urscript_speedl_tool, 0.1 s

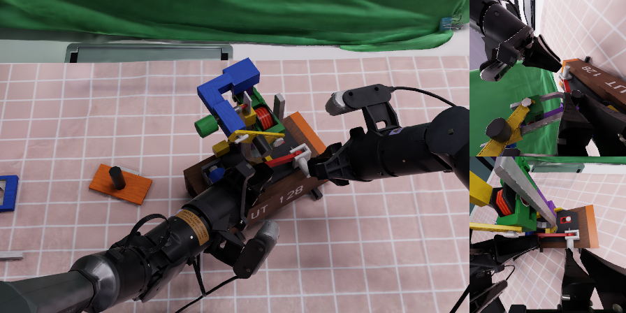R 120 740 409, -57 77 29, 78 40 48, 24. L 35 739 384, 64 36 68, -32 93 -19, 15. Camera 861, 0 87 49, 100 0 0

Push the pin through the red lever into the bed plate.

speedl(in_tool([0.000, 0.000, 0.000, 0.00, 0.00, 0.00]), a=5) # right
rq_move(196) # right
speedl(in_tool([0.000, 0.000, 0.000, 0.00, 0.00, 0.00]), a=5) # left
rq_move(223) # left
